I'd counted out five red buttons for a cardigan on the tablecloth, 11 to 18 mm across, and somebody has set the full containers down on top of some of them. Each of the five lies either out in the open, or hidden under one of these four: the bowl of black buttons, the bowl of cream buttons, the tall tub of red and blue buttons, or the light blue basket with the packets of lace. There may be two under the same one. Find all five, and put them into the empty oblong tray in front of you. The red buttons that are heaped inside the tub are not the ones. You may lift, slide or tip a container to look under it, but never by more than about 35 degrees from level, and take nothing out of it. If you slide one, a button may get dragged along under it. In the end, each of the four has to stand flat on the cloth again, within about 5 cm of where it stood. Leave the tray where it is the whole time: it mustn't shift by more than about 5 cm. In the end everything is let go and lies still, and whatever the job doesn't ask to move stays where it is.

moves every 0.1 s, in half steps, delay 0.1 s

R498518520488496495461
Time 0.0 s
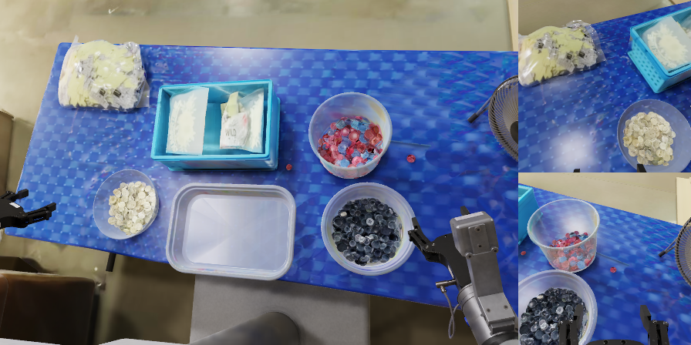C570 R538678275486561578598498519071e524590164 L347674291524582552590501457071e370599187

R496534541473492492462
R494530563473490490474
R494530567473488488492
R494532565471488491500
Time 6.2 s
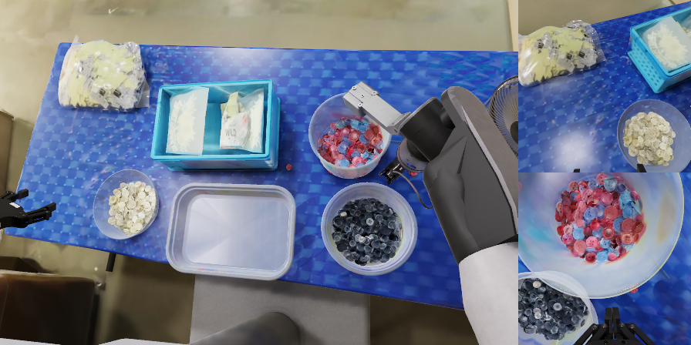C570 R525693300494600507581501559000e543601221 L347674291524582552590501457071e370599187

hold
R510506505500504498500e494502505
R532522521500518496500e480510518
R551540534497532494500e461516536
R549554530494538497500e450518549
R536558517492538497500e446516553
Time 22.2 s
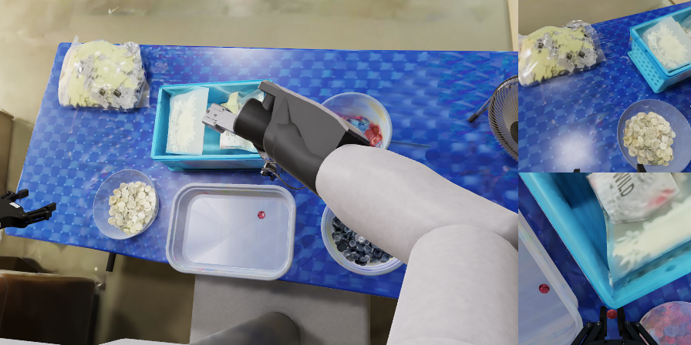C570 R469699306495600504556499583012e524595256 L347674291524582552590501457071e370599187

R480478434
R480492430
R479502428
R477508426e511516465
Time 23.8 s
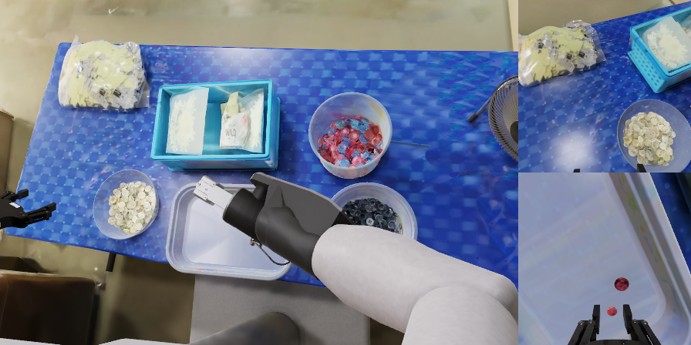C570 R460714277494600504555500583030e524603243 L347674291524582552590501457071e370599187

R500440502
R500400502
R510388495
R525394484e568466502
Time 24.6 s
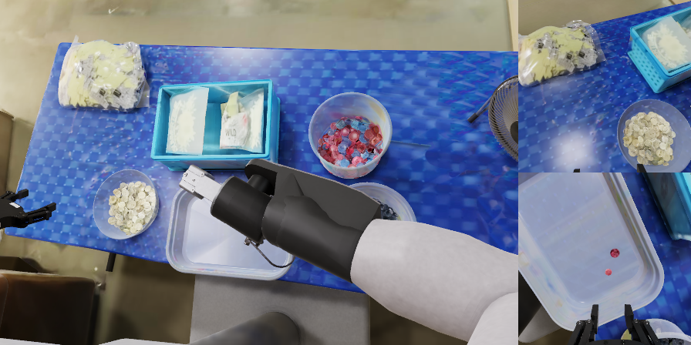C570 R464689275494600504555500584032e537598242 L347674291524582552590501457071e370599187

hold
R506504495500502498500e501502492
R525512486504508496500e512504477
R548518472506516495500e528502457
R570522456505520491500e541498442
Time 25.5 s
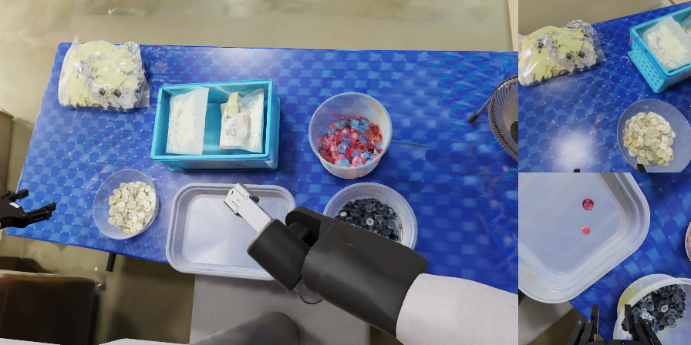C570 R488694263509599511571486569032e547596227 L347674291524582552590501457071e370599187

R549502467501512492500e521490468
R521502484500506498500e509494485
R503500494
hold
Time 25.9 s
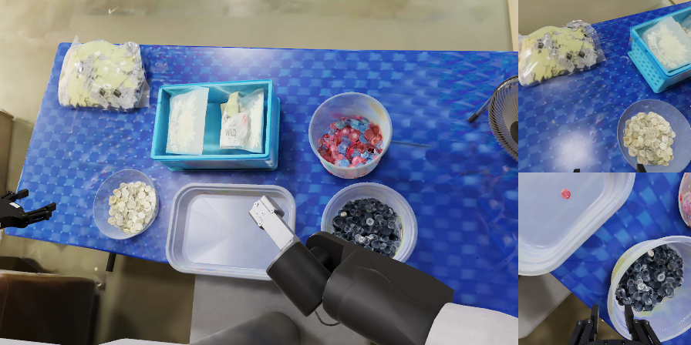C570 R494694259513599511574483565032e551595222 L347674291524582552590501457071e370599187

hold
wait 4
R502520504
R505540508
R507546507502498498494
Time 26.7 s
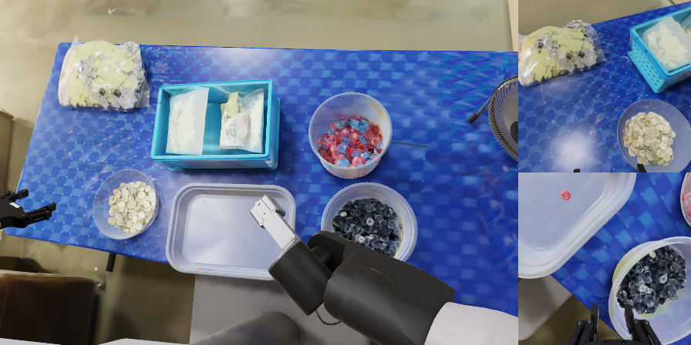C570 R494697260512599511574484565032e550595222 L347674291524582552590501457071e370599187

R505542506502498498494
R504530502500500498488e492500527
R504518504500500498491e496496526
R503506510502498498477
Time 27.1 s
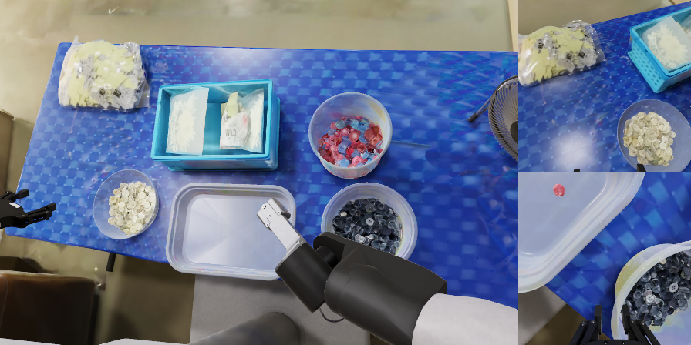C570 R495704260513599511574483565022e548596225 L347674291524582552590501457071e370599187

R498502504500498500481
R498500500500500500492
hold
hold
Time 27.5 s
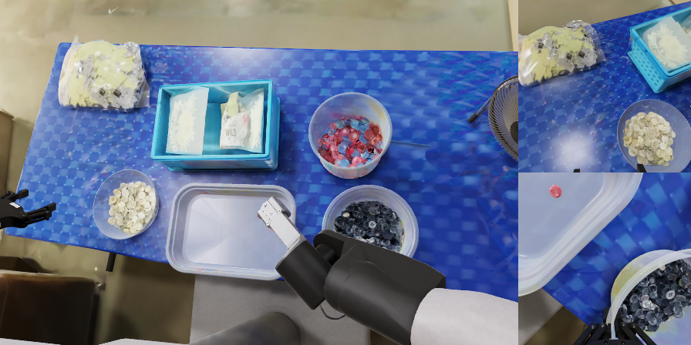C570 R495705260513598511574483565003e548596227 L347674291524582552590501457071e370599187

hold
R504492504500502500498
R510482505500506500498
R531480509500512500498
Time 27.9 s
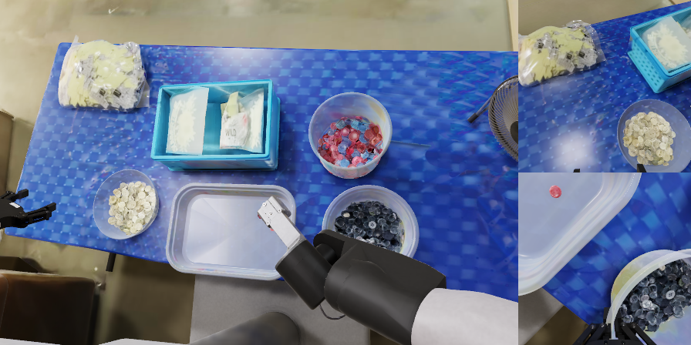C570 R496703261513599511575483564003e550595226 L347674291524582552590501457071e370599187

R547482512500516500498
R564488518500522498498
R570492522500524500498
R562494519502518500498e528472503
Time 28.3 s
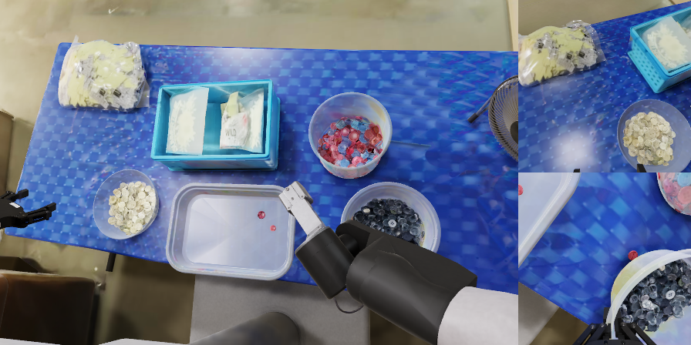C570 R504701263514599509583484554003e554592225 L347674291524582552590501457071e370599187

R566498516502520498498e524472504
R566500518500520498498
R566500520500518498498
R542498516502512498498
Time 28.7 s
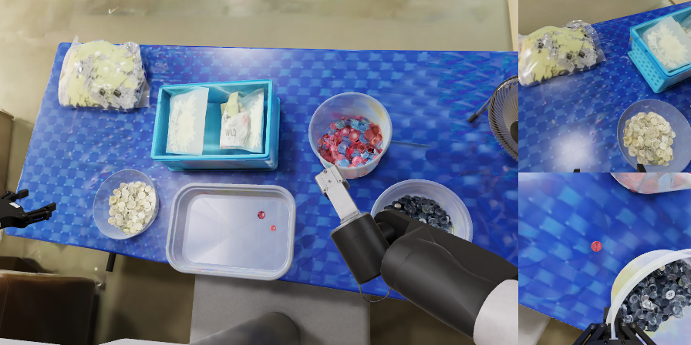C570 R516701266515599507589484542003e558587225 L347674291524582552590501457071e370599187

R533500511500506498498
R531502509
R537502511502504498498
R531500509
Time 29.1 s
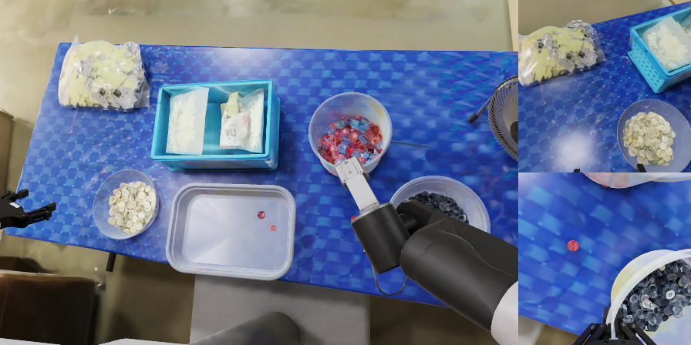C570 R523701269516599507591483538003e560584225 L347674291524582552590501457071e370599187

R525500508
R521500506
R519500506
R516500505
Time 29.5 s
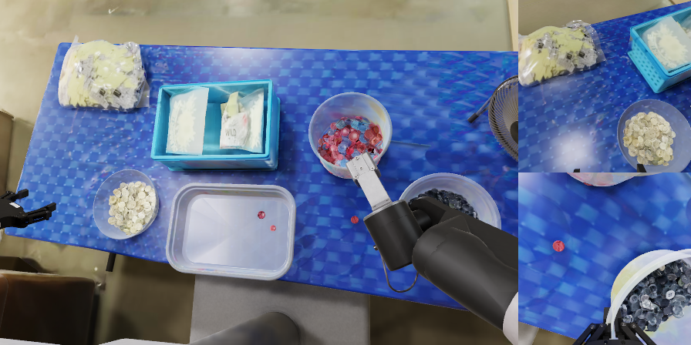C570 R527701270516599507591483537003e561583225 L347674291524582552590501457071e370599187

R516500505500502498498
R514500503
R512500503
R510500503
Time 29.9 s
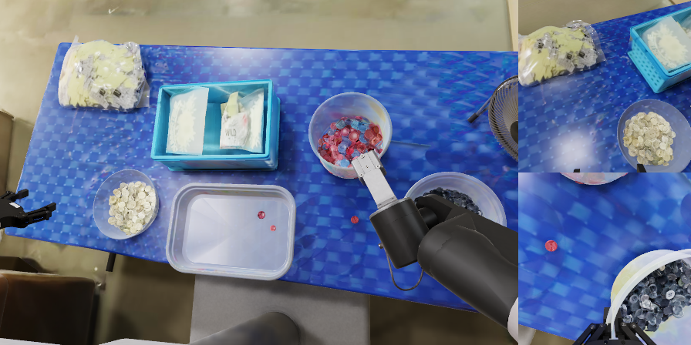C570 R529701270516598506592483536003e562583225 L347674291524582552590501457071e370599187

R508500503
R504500502
R504500502
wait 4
R502512500
R500524500
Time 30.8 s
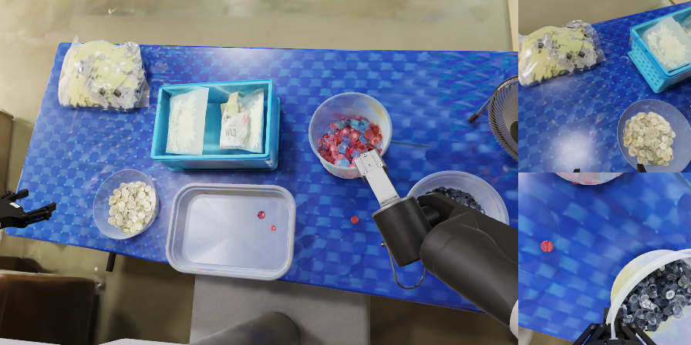C570 R530702271517598507591482536003e561583225 L347674291524582552590501457071e370599187

R496522498
R496516498
R498508500500500502530
R498506498500500502530
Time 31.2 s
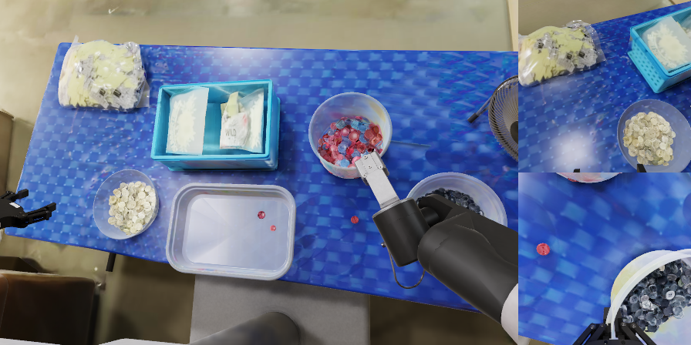C570 R530705271516598507592482536010e560584225 L347674291524582552590501457071e370599187

R498498496498500500522
R498490496498500500505
R492460497
R488434497
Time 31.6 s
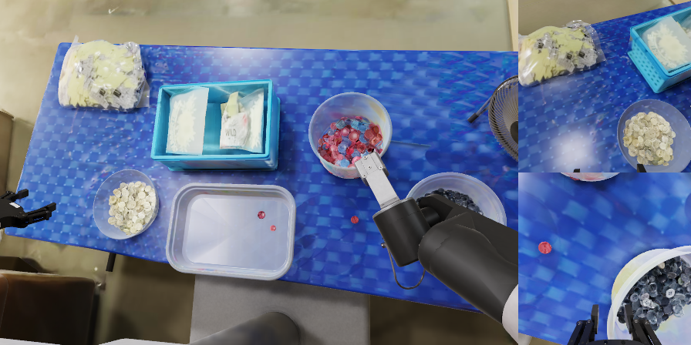C570 R530702270516598506592483536031e561583225 L347674291524582552590501457071e370599187

R478426504
R473428508
R481456508
R493484507
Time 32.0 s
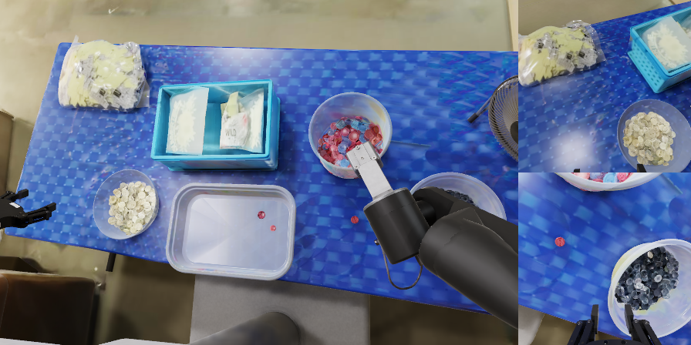C570 R526690271516599506592483536031e564579224 L347674291524582552590501457071e370599187

hold
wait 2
R490506501e496504504
R470522505499494506500e488512519
R443544509495484514500e479520536
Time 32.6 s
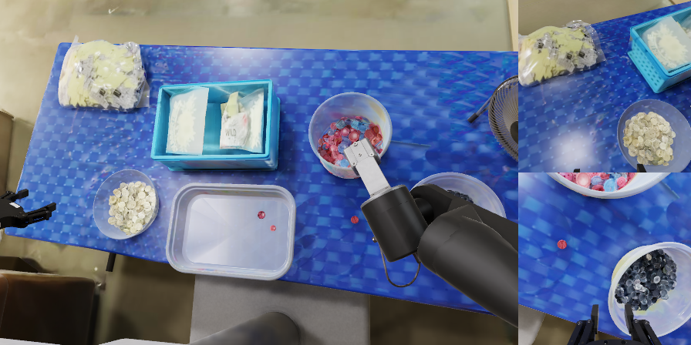C570 R523691272514599506591485538031e563580226 L347674291524582552590501457071e370599187

R429556516495476516500e469524553
R426558523495470514500e462522568
R434556526493464511500e457516576
R449546533495462509500e455508578
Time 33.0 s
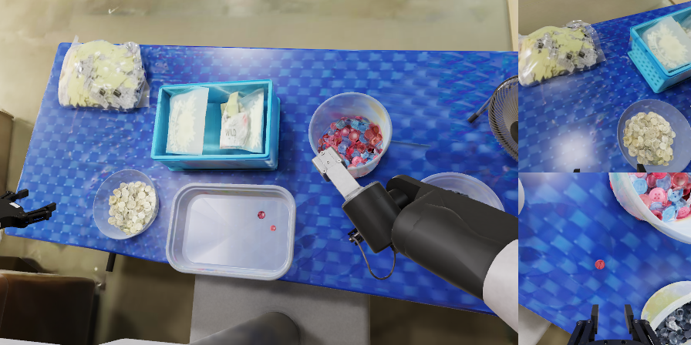C570 R511701274503600503584496554031e558583235 L347674291524582552590501457071e370599187

R469536535496466504500e458500570
R487524531496472498500e465496557
R496512522498482498500e477496536
R497504512500492500500e491498515
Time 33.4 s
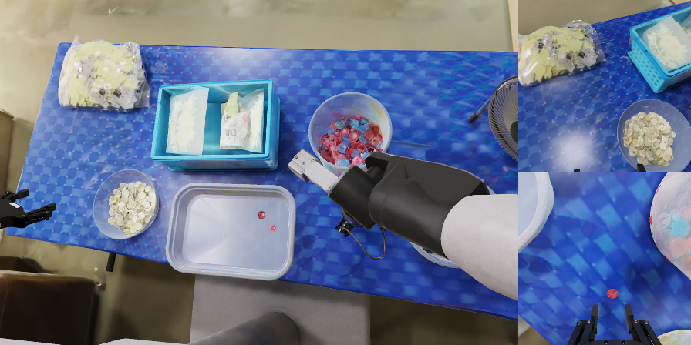C570 R505708280500600500570500572031e551583247 L347674291524582552590501457071e370599187

hold
hold
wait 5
R500520498
R500538498
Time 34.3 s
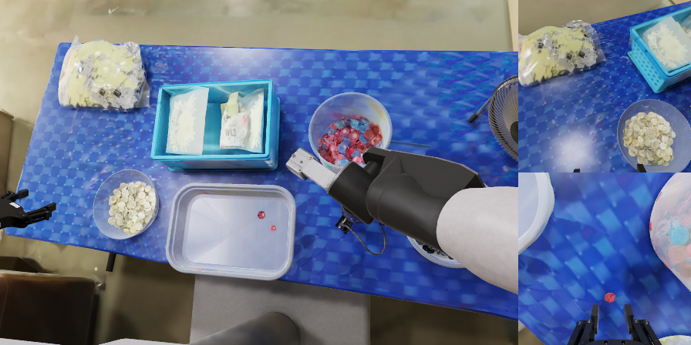C570 R505709280500600500569500572031e549584249 L347674291524582552590501457071e370599187

R499538494500500498494
R500528496500500498494
R500518498500500500493
R502512498
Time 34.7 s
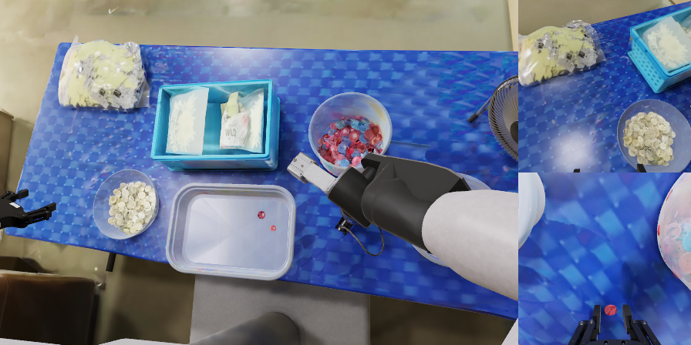C570 R504715280500600500569500572025e546587249 L347674291524582552590501457071e370599187

R502508496500500500492
R500506496498500500494
R498506496498500500493
R495506494
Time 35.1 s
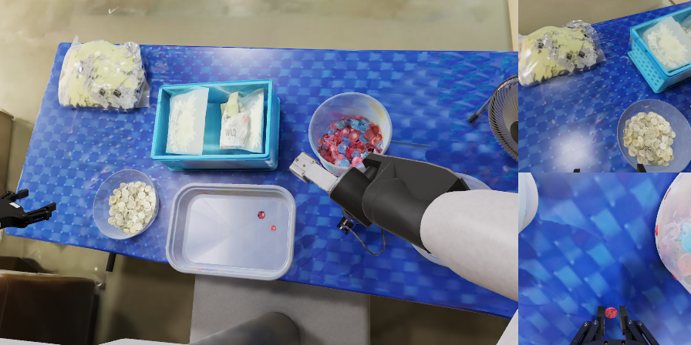C570 R505716281500600500569499572017e545587250 L347674291524582552590501457071e370599187

R495504492500500500484
R493502491498500500485
R493502491498500502487
R493502491498500502487
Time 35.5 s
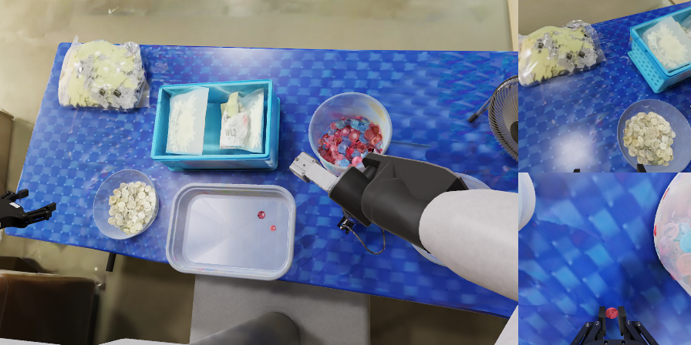C570 R505716281501600501569499572014e546587250 L347674291524582552590501457071e370599187

R495502490498500502487
R495490490
R495478490
R500454498
R501436506
R499456508
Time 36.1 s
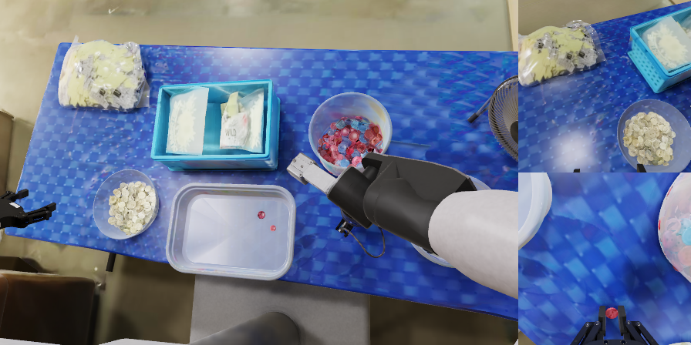C570 R504708279500600499569500573014e549584249 L347674291524582552590501457071e370599187

R501484506
hold
hold
hold
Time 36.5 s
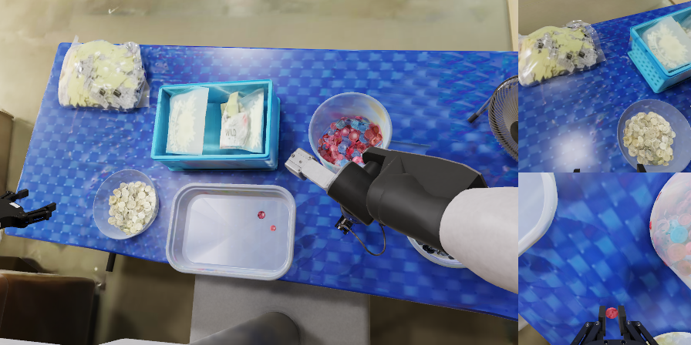C570 R504706280500600500569500572014e551583248 L347674291524582552590501457071e370599187

hold
R475486494
R449470490
R428464486
R449476490
R449480489502492504490
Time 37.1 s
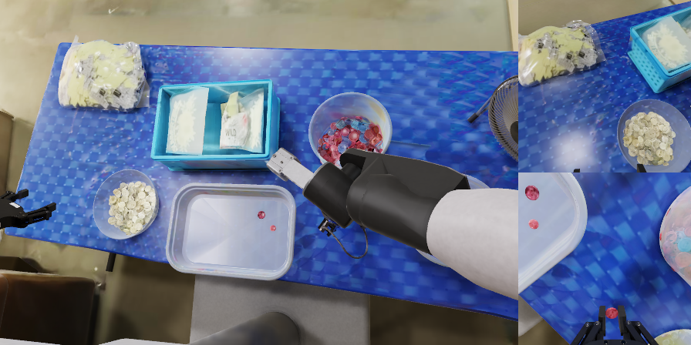C570 R495701278500600500569500572014e550584249 L347674291524582552590501457071e370599187

R440478485505486506490
R422474483503484510490
R451484488503490506490e487498517
R449490489502490504490e482500522
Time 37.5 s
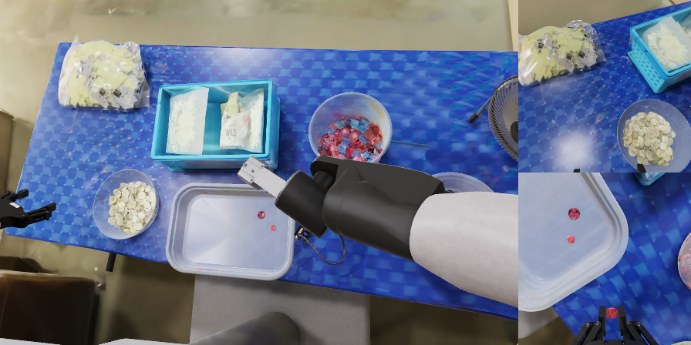C570 R484696276496600502563501577014e547585250 L347674291524582552590501457071e370599187

R439492489505484506490
R420490483505482508490
R449494487503488506490
R451514486503488506490
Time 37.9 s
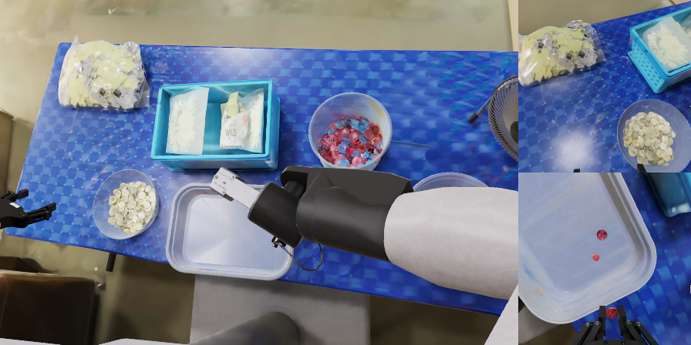C570 R473695274493600505556500583014e543586253 L347674291524582552590501457071e370599187

R447532487505486506490
R434540480503484506490
R460528483500490504490
R479540490
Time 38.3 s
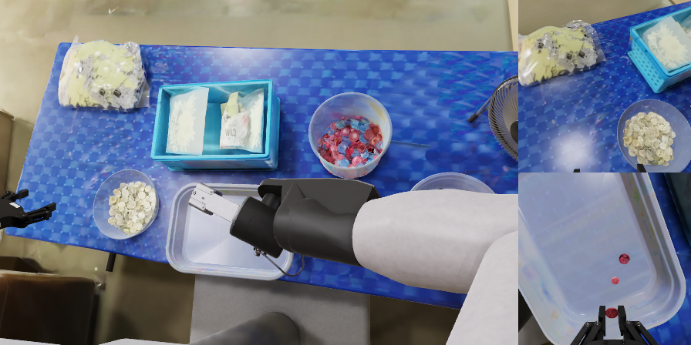C570 R462700272488599506548500588014e535590254 L347674291524582552590501457071e370599187

R490562495
R485574489
R489550491
R495528492
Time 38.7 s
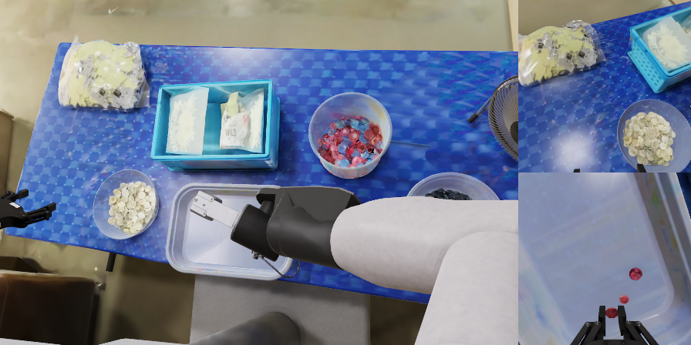C570 R460711272487599507548500588014e529594254 L347674291524582552590501457071e370599187

R500518496
R500512496500500500519
R500504496500498500519
R498492496500498500515
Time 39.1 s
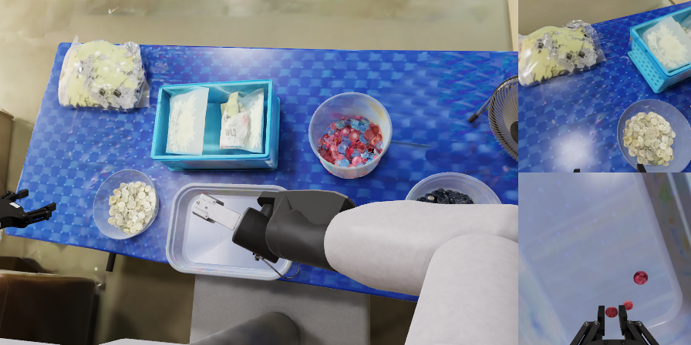C570 R460714271488599507548500588029e528595254 L347674291524582552590501457071e370599187

R498484498
R500440500
R500400502
R507400505
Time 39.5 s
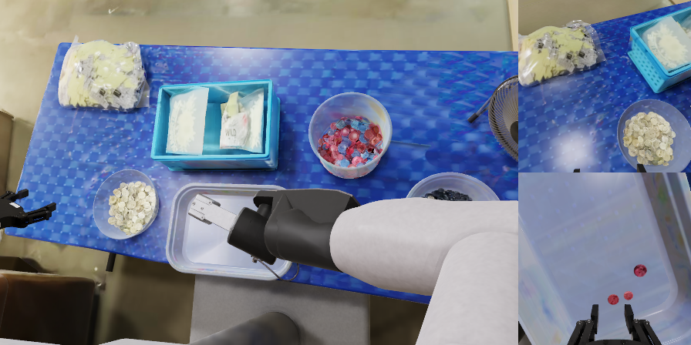C570 R460703270489599506548500588032e533592254 L347674291524582552590501457071e370599187

R518420504
R528432500
R526430500e543458508
R514458503e523470510
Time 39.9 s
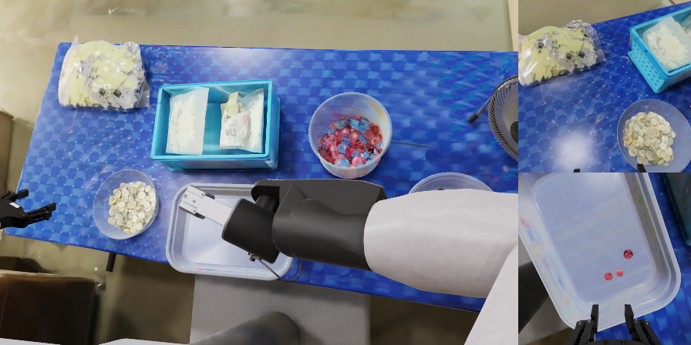C570 R464688269488599506548501588032e541586254 L347674291524582552590501457071e370599187

R507486507
hold
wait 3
R516506499500504498500e507500493
R560520501500512496500e532494475
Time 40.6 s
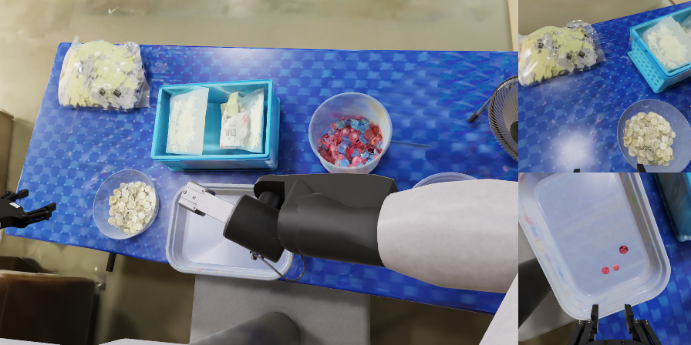C570 R466686271488599507548500588032e545583254 L347674291524582552590501457071e370599187

R620534499501524490500e560484450
R676542492501532484500e578472429
R707538478502534482500e585460416
R720528464502534478500e581448412
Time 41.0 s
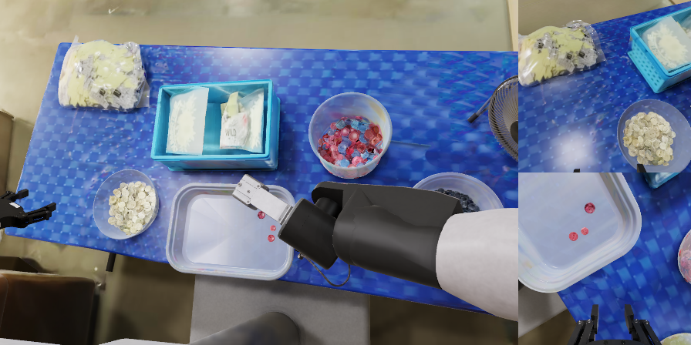C570 R497693270498599511564493577032e557578243 L347674291524582552590501457071e370599187

R709514455502528478500e567444420
R669502461502522482500e550448433
R610496470501514488500e530466457
R543498486500506496500e513486483
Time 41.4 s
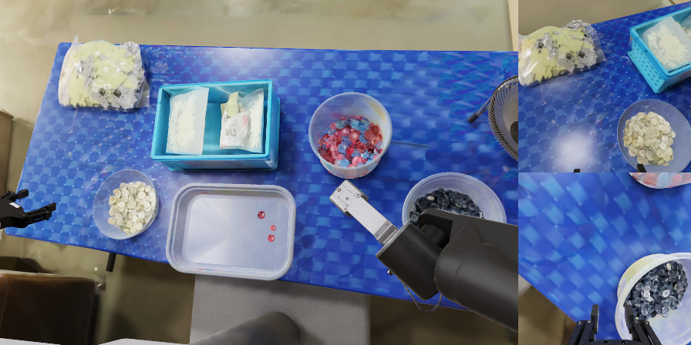C570 R529695264512599511573483566032e568570231 L347674291524582552590501457071e370599187

R506500495
hold
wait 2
R500520502
R502540502
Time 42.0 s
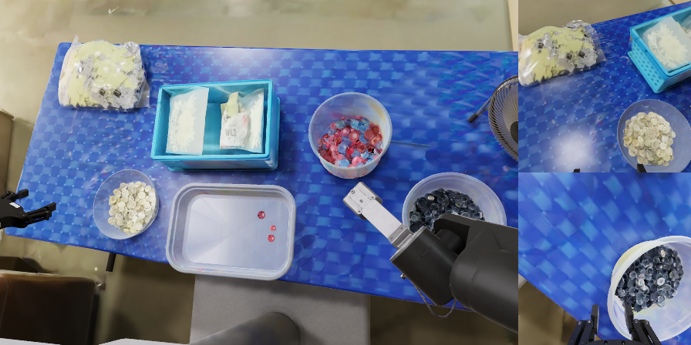C570 R532696263513599511574483565032e568569230 L347674291524582552590501457071e370599187

R506546501500498498494
R506544499500498498494
R504532500500500500488
R504520496498500500491
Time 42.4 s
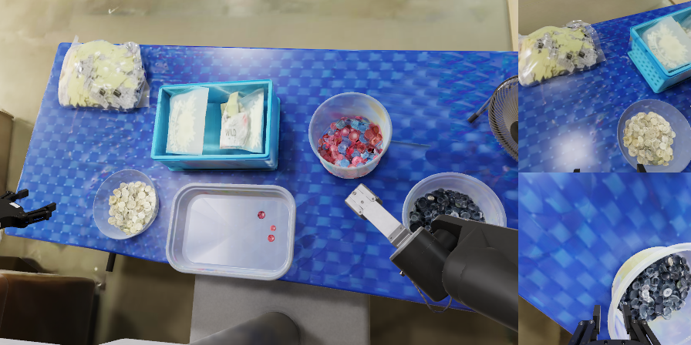C570 R533703264513598512574482565025e566573231 L347674291524582552590501457071e370599187

R502510496500500500477
R500504498500500500481
R502502498500500500491
hold
